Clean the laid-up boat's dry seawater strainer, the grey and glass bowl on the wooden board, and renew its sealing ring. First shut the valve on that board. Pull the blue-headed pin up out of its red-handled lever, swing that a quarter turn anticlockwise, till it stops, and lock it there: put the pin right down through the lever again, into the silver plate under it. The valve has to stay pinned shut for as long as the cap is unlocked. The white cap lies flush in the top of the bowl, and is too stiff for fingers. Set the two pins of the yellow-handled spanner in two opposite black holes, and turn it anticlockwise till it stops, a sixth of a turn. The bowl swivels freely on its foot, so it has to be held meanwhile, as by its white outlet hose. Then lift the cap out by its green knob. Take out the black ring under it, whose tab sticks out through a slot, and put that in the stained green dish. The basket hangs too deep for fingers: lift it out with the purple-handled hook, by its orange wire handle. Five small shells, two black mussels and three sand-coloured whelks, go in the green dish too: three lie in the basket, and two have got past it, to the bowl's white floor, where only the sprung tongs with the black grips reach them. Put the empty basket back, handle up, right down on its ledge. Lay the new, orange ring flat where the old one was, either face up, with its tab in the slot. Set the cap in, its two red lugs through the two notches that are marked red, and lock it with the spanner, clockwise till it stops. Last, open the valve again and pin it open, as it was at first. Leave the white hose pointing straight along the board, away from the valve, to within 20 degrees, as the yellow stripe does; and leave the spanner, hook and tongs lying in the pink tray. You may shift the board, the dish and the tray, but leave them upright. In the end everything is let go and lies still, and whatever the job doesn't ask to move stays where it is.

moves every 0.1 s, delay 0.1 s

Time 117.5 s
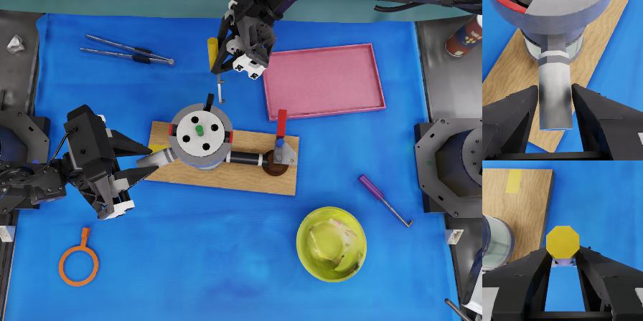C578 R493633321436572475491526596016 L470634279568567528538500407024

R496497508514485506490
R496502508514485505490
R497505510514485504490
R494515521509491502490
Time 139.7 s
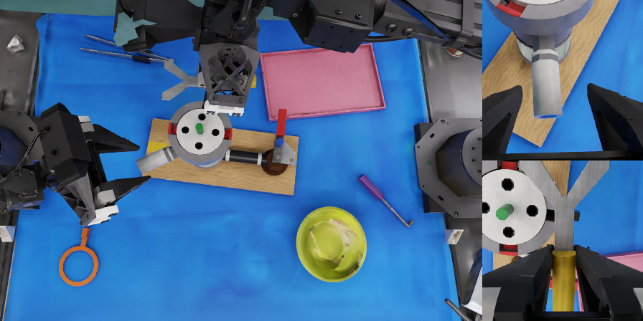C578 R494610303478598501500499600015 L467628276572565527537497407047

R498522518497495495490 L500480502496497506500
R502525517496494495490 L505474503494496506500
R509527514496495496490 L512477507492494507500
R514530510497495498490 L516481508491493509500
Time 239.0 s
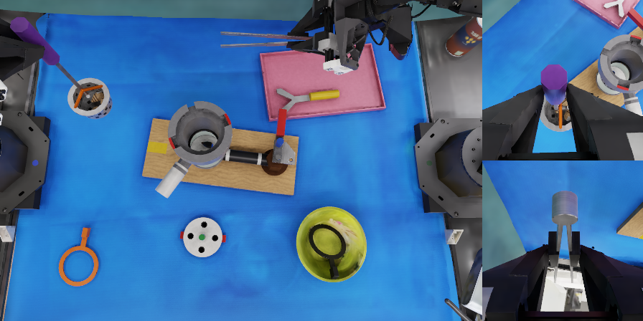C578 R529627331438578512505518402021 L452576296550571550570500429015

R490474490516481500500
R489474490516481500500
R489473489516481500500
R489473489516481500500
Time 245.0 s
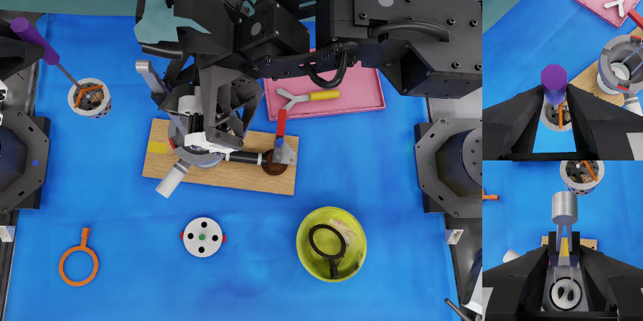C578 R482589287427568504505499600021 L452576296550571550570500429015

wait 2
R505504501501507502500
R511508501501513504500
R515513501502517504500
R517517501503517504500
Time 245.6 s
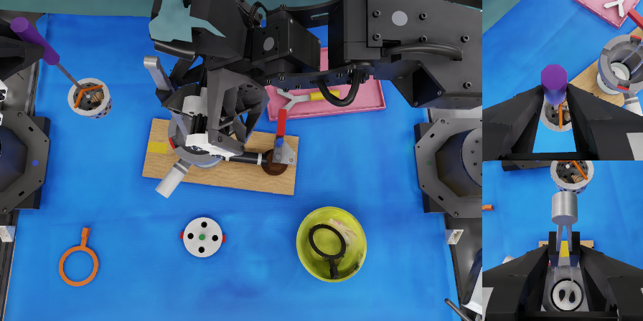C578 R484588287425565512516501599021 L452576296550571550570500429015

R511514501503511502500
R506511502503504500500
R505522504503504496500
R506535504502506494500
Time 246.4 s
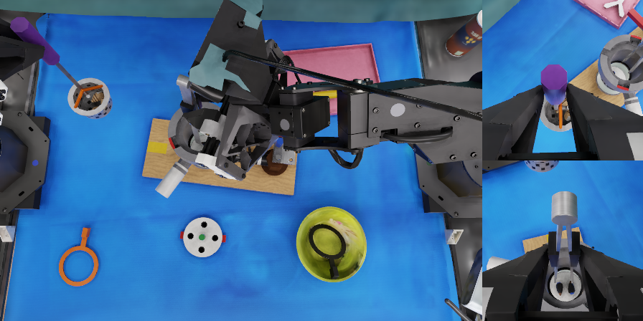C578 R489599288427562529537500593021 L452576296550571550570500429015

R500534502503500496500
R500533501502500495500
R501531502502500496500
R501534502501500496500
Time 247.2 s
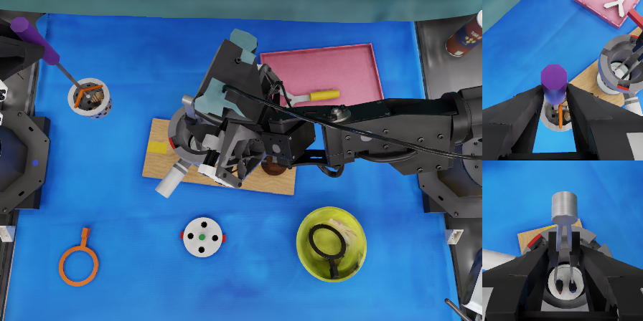C578 R488610287427562529537500593021 L452576296550571550570500429015

R499526502502501497500
R500527502501501497500
R501523502
R502521501502500497500
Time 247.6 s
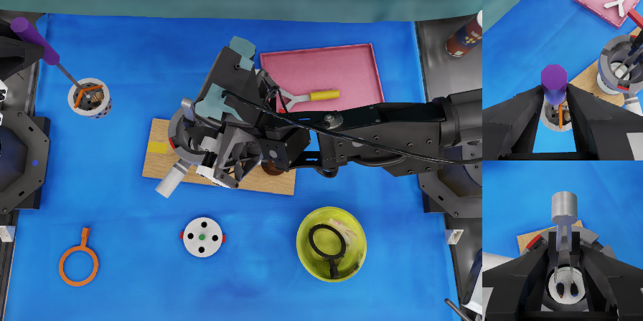C578 R487612288426561530538501593021 L452576296550571550570500429015

R502519502502500496500
R502519501502500496500
R502518501501500496500
R502517501501500496500
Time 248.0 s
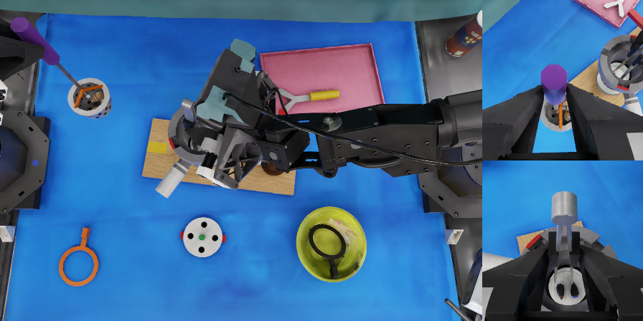C578 R487613288426560530538500593021 L452576296550571550570500429015

R502512501501500497500
R501509501
R501505501
R501502501
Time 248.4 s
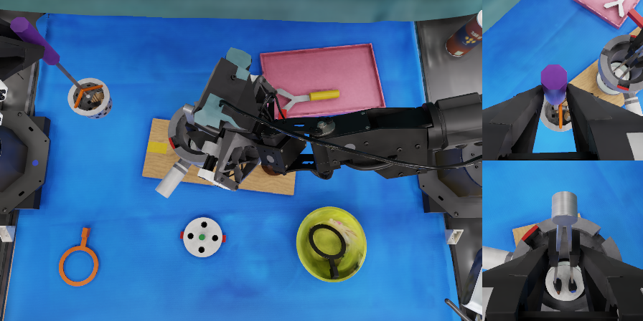C578 R488617288428562530537498593021 L452576296550571550570500429015

hold
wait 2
R500502498506500497500
R500504495512500494500
R499502494510500496500
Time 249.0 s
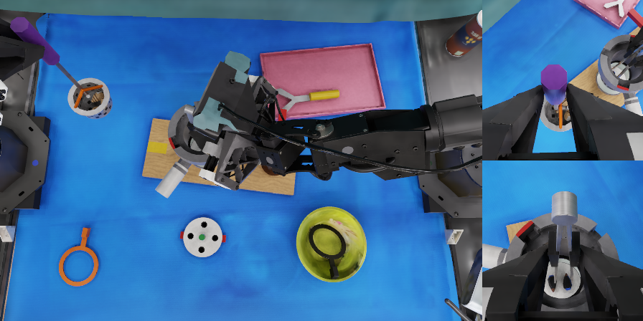C578 R489619288430563533538493592021 L452576296550571550570500429015

R497496495505499499500
R497494498
R496494501
R496497502
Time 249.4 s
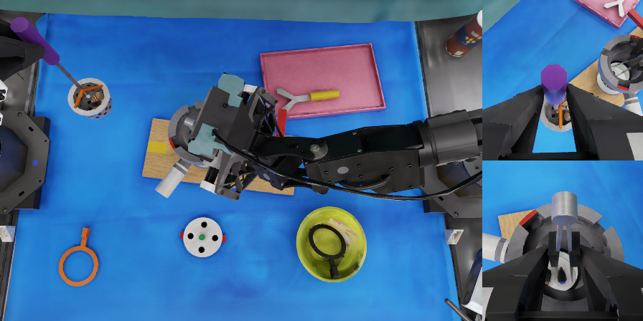C578 R489620286432563537537486592021 L452576296550571550570500429015

R497500503
R498502504
R499505503
R500508504
R501510504
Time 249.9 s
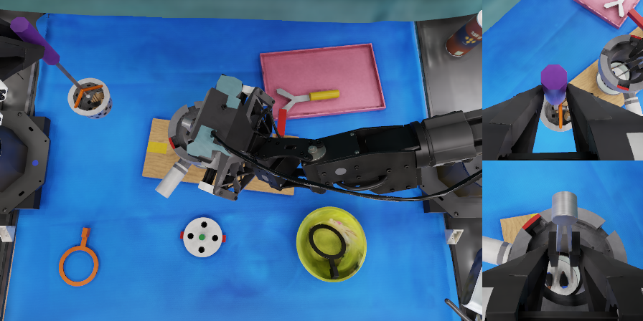C578 R488620286431562536536486592021 L452576296550571550570500429015

R501507505
R502505505
R501503505
R502502504
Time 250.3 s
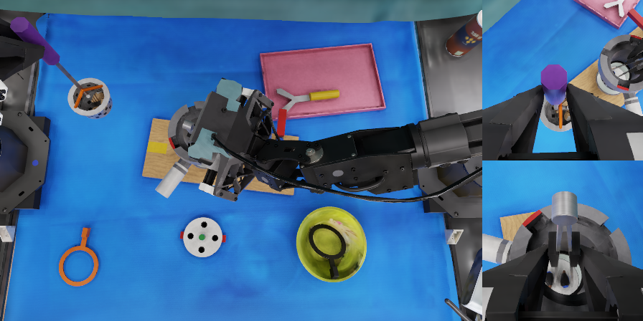C578 R488622286431562536536486592021 L452576296550571550570500429015

R501502504
R501502504
R501501504
R501501503
R501501501500501500479
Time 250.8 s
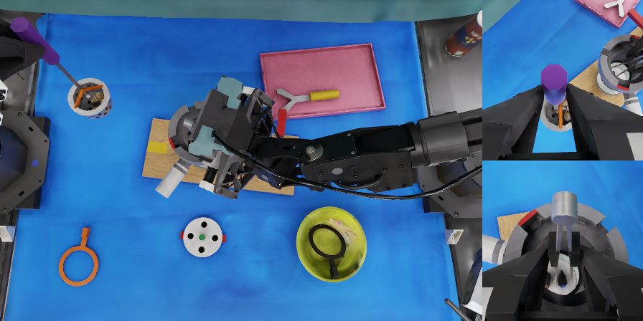C578 R488622287431562537536486592021 L452576296550571550570500429015

R500500500500501500479
R500500500500500500482
R500500500500500500482
R500501500500500500482
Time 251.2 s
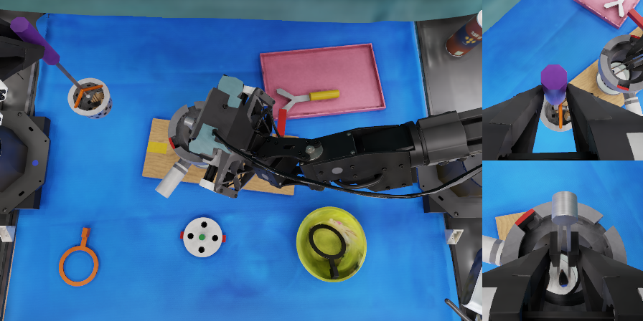C578 R488623287431562537537486592018 L452576296550571550570500429015

R500500500
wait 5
R498492500498500502490
R497484501496500504490
R500481504492500505490
R502477506489500505490
R503479506492500504490
R503486504496500502490
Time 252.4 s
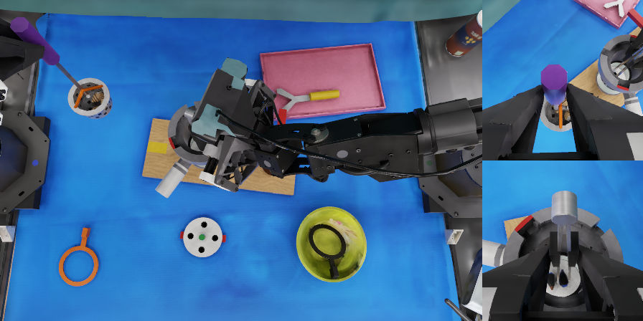C578 R488620289430564532538495593018 L452576296550571550570500429015

R502490500
R501491498
R497466497500499505490
R494443495499499507490
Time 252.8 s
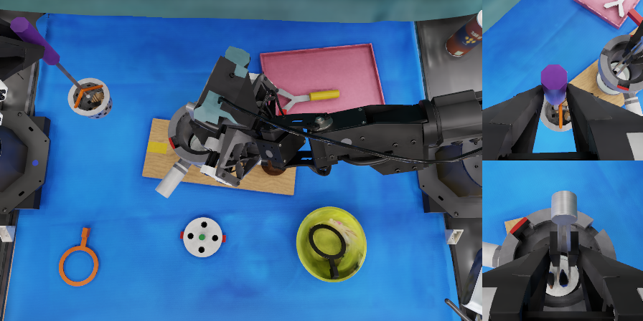C578 R489619289430565531538497592018 L452576296550571550570500429015

R493426494499499507490
R496424494499499505490
R498425494499500504490
R499427493499500504490
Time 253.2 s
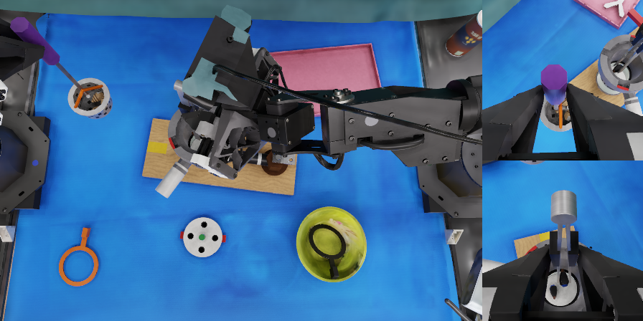C578 R487601290428563531538498592018 L452576296550571550570500429015

R503450493499499501490
R506473494499498499490
R505487494
R503487495
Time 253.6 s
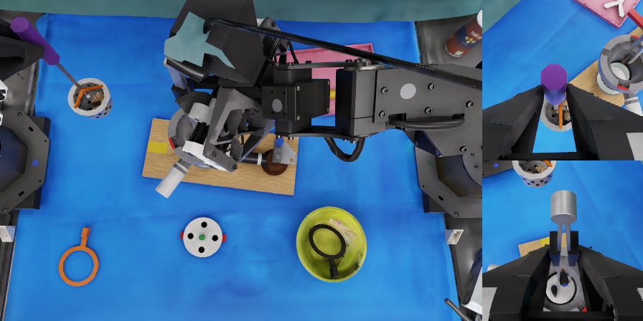C578 R488590289430565531539498592018 L452576296550571550570500429015

R514485487500492503490
R525484478500485503490
R522486480500487503490
R523493478499484502490
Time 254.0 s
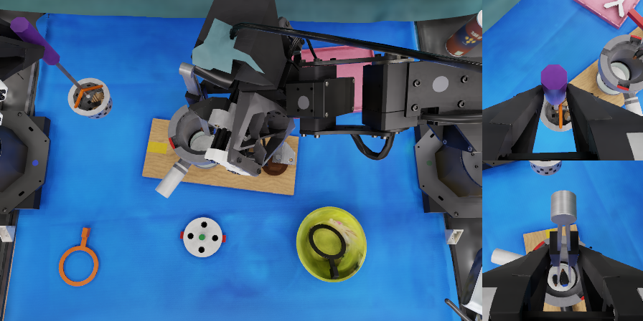C578 R493589286428565525531497595018 L452576296550571550570500429015

R528500477500481502490
R533502474499478502490
R534503473498478502490
R534504475498478502490
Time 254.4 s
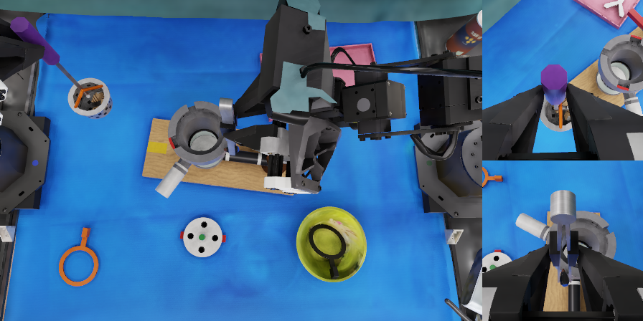C578 R502590278424565507507496600018 L452576296550571550570500429015

R533504476497479502490
R533505476497479502490
R533506475497479502490
R533507474497479501490
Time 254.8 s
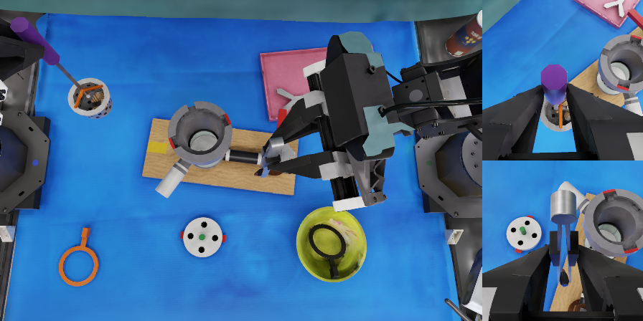C578 R515594270425565486478496598018 L452576296550571550570500429015

R533508475496479500490
R533508474496479500490
R533509475496479500490
R534509474497479500490
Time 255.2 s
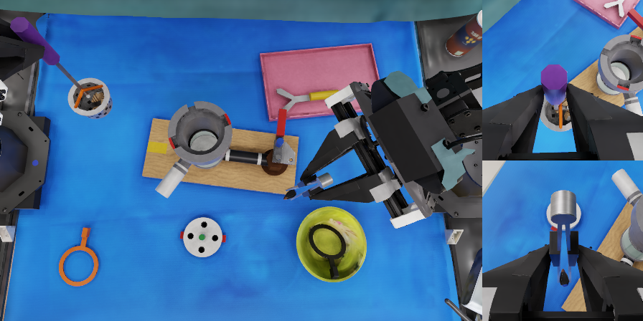C578 R527597261432565466453497588018 L452576296550571550570500429015

R534508474497479500490
R534510474497479499490
R534511475497479498490
R522508483497486498490
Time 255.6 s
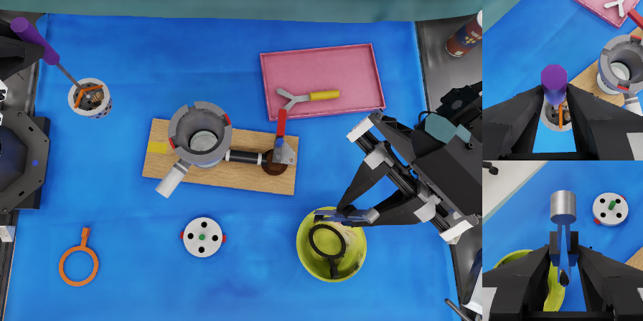C578 R539601253444565449431498573018 L452576296550571550570500429015

R520509484497487497490
R520511484497487497490
R521511484497487497490
R516507487497491498490
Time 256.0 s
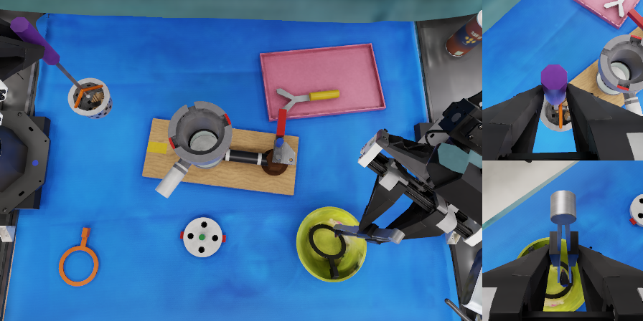C578 R547605248455566440420500560018 L452576296550571550570500429015

R508509491497492499490
R502510494498493501490
R499512495497494500490
R498512496497495500490
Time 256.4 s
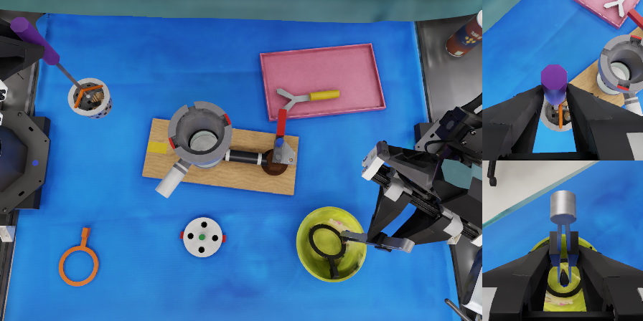C578 R550608246460565435415500552018 L452576296550571550570500429015

R498510496497496500490
R499510496497496499490
R498510497497496499490
R498509497497497500490
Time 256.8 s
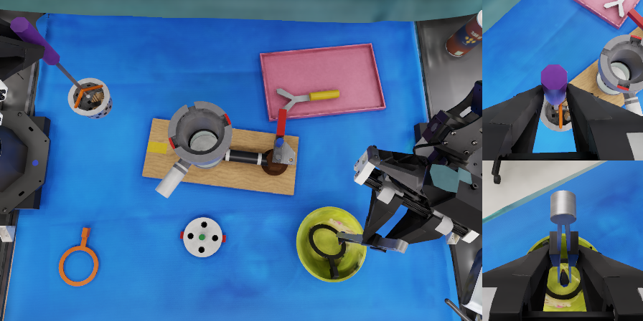C578 R550611246463564433412499548018 L452576296550571550570500429015

R499506497497498499490
R499503497
R498501497
R498501497
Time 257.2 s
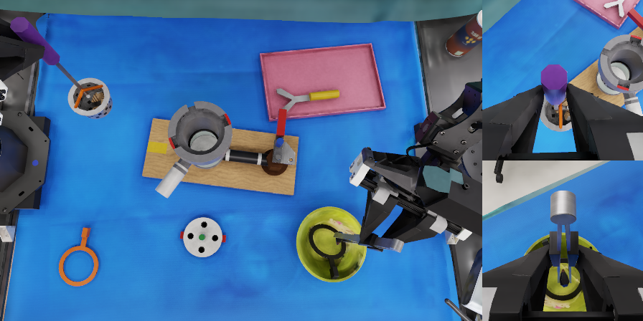C578 R550613246464564432411499546018 L452576296550571550570500429015

R499501497
R499501497
R499500498
hold
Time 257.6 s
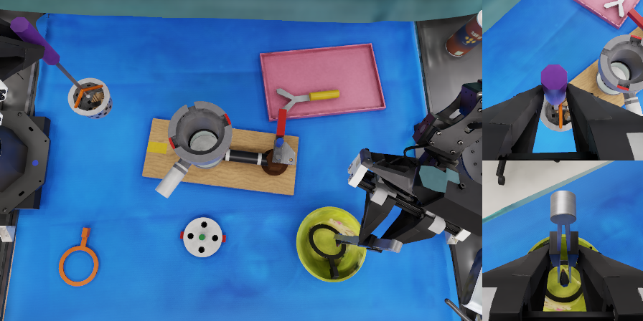C578 R549613245465563431411500546018 L452576296550571550570500429015

hold
hold
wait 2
R502507498500500499490
R504514497499499497490
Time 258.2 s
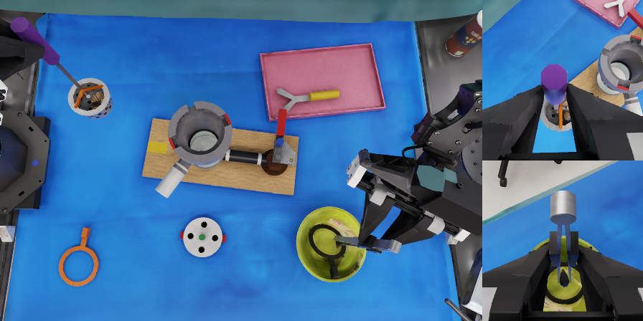C578 R549613245465563430411501546018 L452576296550571550570500429015

R503517496
R501517496499500500490
R499510497
R498504498500500502490
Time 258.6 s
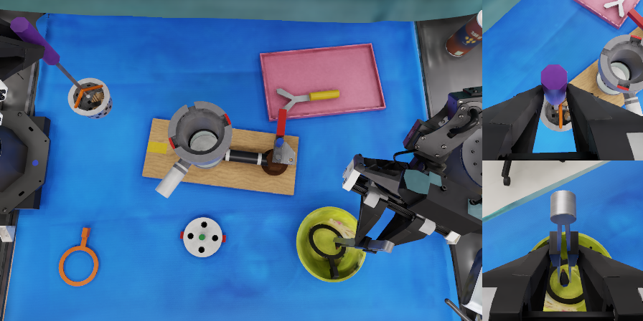C578 R550619245466563430411503546018 L452576296550571550570500429015

R502512497500499500490
R505521497500499498490
R506524497500499496490
R504516497
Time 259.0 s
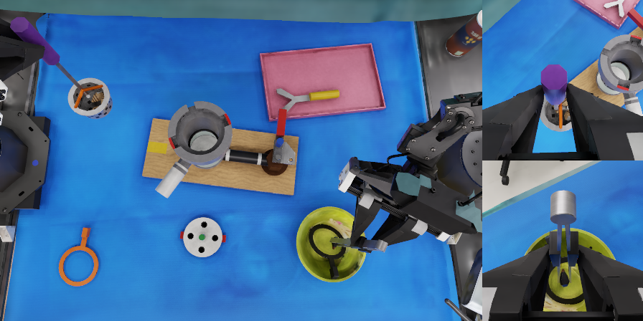C578 R550623245466563430411503546018 L452576296550571550570500429015

R502513498
R501513497
R501513498500500501490
R501511498
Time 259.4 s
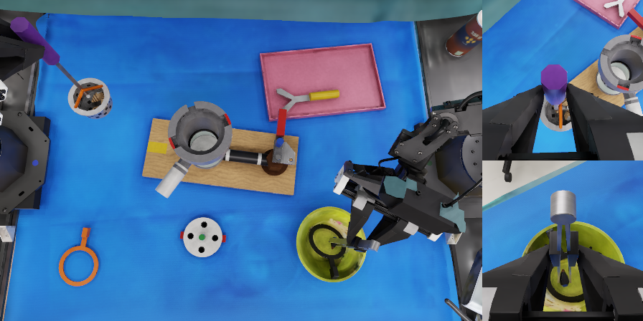C578 R550628245467563430411504545018 L452576296550571550570500429015

R502510498
R501509497500499501490
R499508497
R499507498500499502490
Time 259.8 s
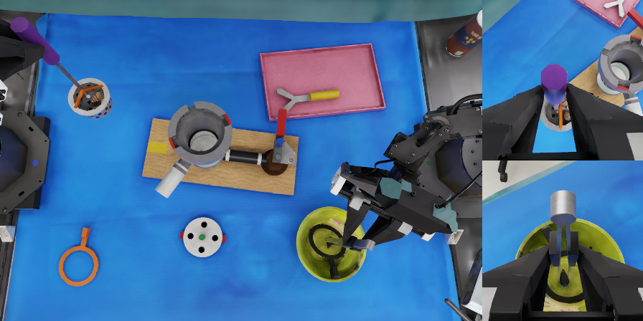C578 R550631245465562430411503546018 L452576296550571550570500429015

R501505497
R502502498
R502502498
R502501498
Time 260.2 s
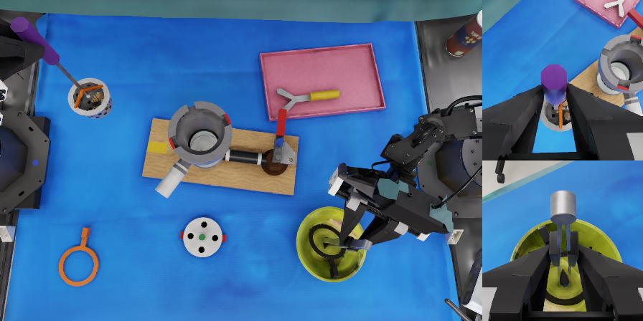C578 R549632244465562430411501546018 L452576296550571550570500429015

R502501498
R502501498
R502501498501499500506
R502500498
R502501499
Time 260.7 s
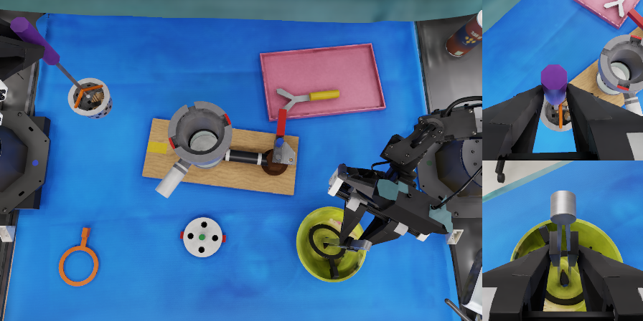C578 R549633244465562430411501546018 L452576296550571550570500429015

hold
hold
R500499500500500500507
hold
R500499500500500501508
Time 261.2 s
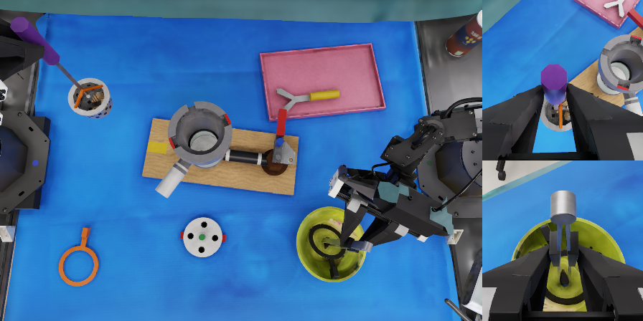C578 R550633244466562430411501545018 L452576296550571550570500429015

hold
hold
hold
R500499500500500500514
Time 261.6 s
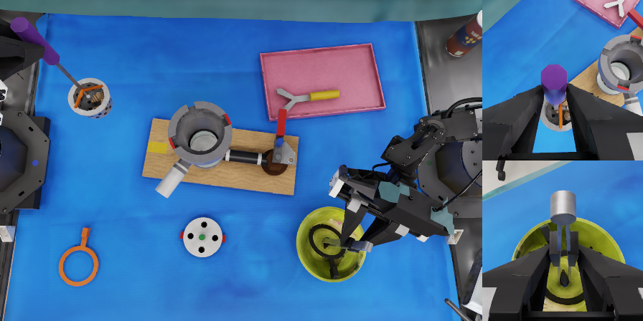C578 R550633244465562430411501545018 L452576296550571550570500429015

hold
R500500500500500500493
R500500500500500500487
R500500500500500500492
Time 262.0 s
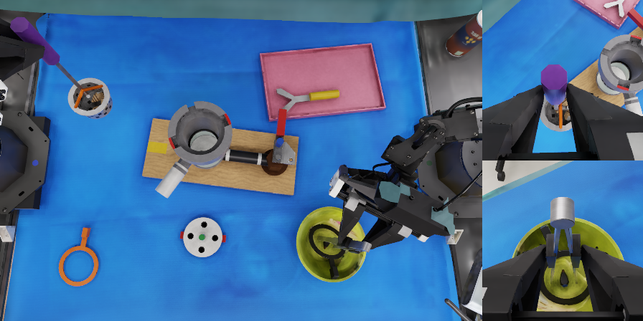C578 R550633244465562430411501545024 L452576296550571550570500429015

hold
hold
hold
R497482500500500502507
R494464500500500505500
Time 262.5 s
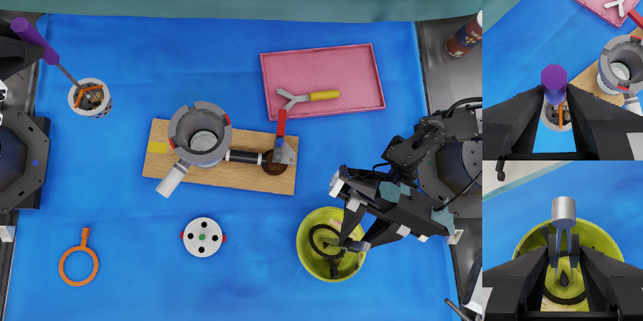C578 R550632244465562430411501545022 L452576296550571550570500429015

R494449499500500505500
R495444500500500503500
R497442500
R497441500
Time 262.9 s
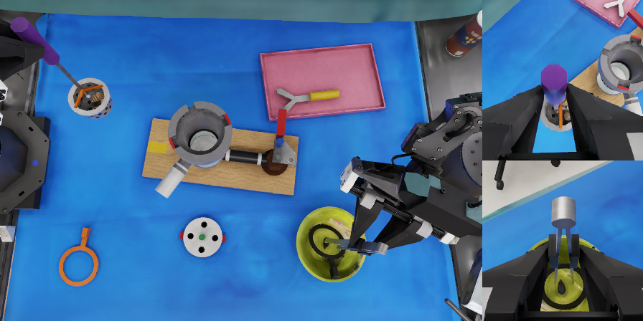C578 R549617244463561430411500546022 L452576296550571550570500429015

R499461500501499500500
R502483500501499498500
R487483508503505498500
R470473516504512499500
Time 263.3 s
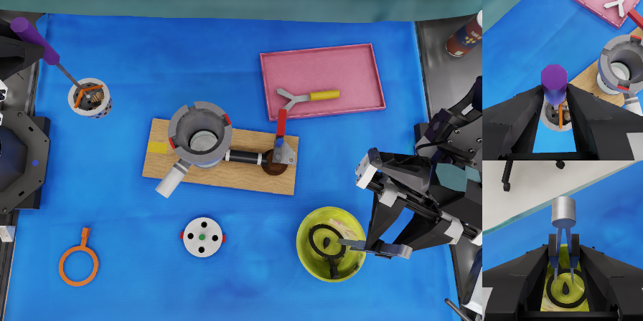C578 R549606244465563430411502546022 L452576296550571550570500429015

R461473520506517497500
R460480522506519494500
R460485523506520494500
R460487523506520494500
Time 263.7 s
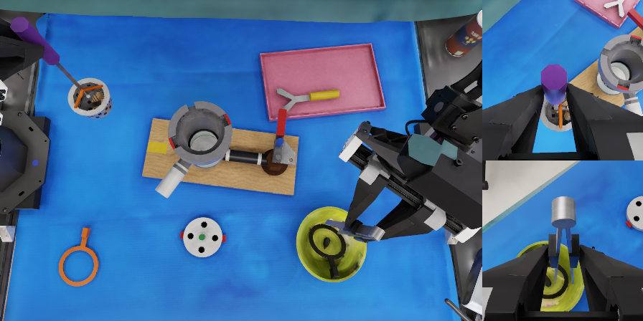C578 R539599251458570442422505563022 L452576296550571550570500429015

R460486524506521496500
R460486524506521497500
R459485523506521499500
R459485523506521500500
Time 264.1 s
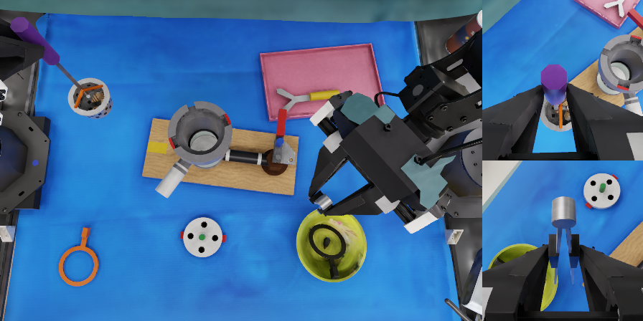C578 R527597259451577459442506581022 L452576296550571550570500429015

R459485523505521501500
R460485524505522502500
R459484524504522503500
R460483524504522504500
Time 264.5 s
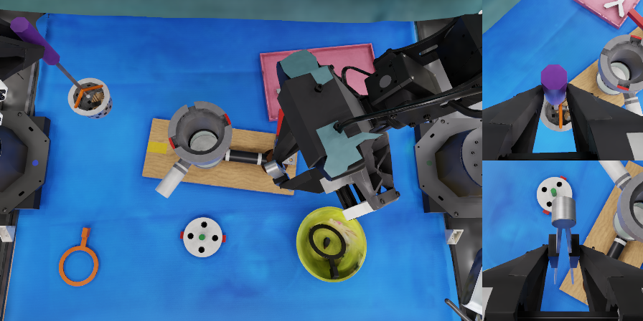C578 R514594267445580477466503594022 L452576296550571550570500429015

R459482524504521506500
R460482523504521507500
R460481524503521508500
R460481523503521509500
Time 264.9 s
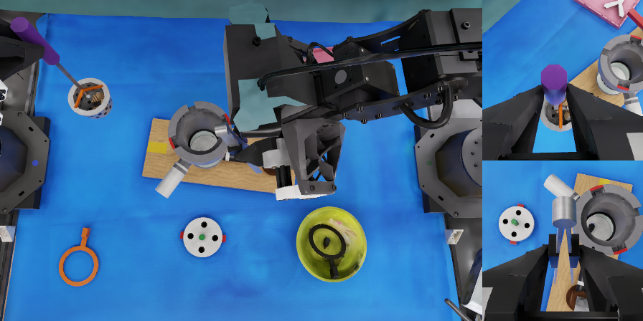C578 R502591275439579496493500600022 L452576296550571550570500429015

R463482523503520509500
R467484521503517509500
R474485517503513508500
R478487514503509508500
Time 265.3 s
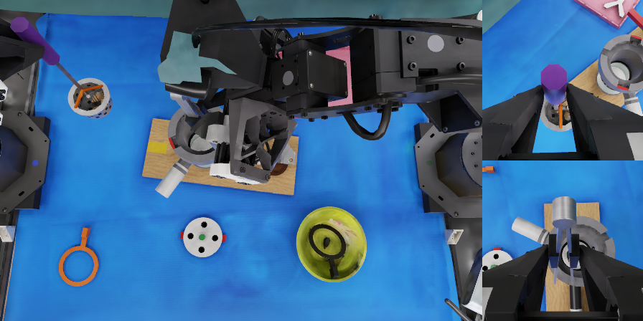C578 R491589282436576512517498599022 L452576296550571550570500429015

R482490511502507508500
R484491509502505507500
R486491508502504507500
R488490508501504506500
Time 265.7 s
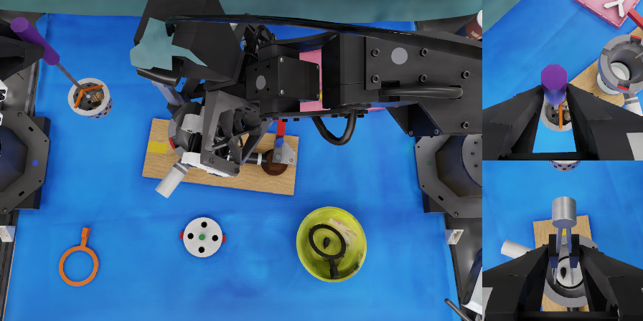C578 R486590285435573519525498597022 L452576296550571550570500429015

R488490507501504506500
R489490508501503506500
R489490508502503506500
R490489508502503506500
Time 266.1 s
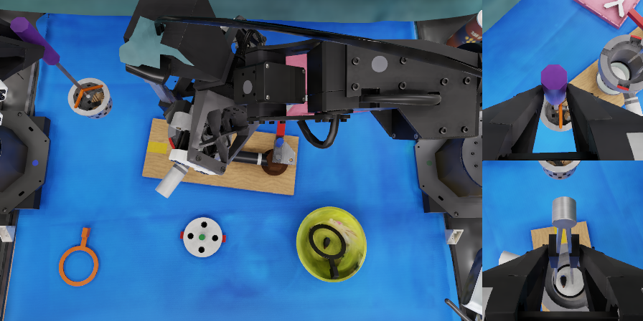C578 R484591286434572521529498596022 L452576296550571550570500429015

R492487506501502505500
R494486505501501505500
R496486505501501505500
R496487504501501505500
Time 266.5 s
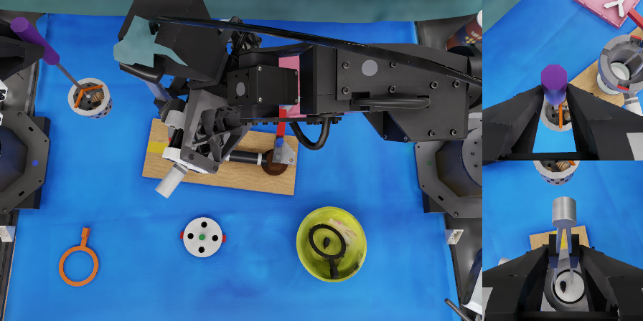C578 R482592287433571523530498595022 L452576296550571550570500429015

R496487505502501504500
R498488504501500503500
R499492503
R500495502
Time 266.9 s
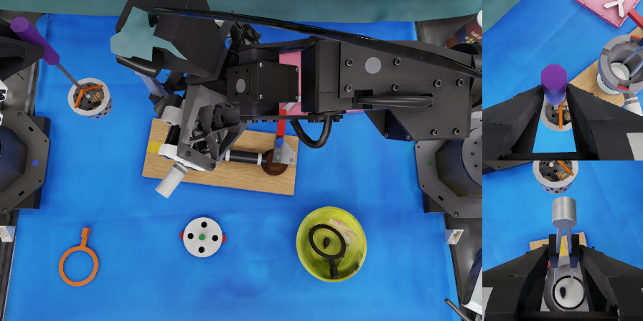C578 R482590287432569523531499595022 L452576296550571550570500429015

R500496503
R500498502
R500498500
hold
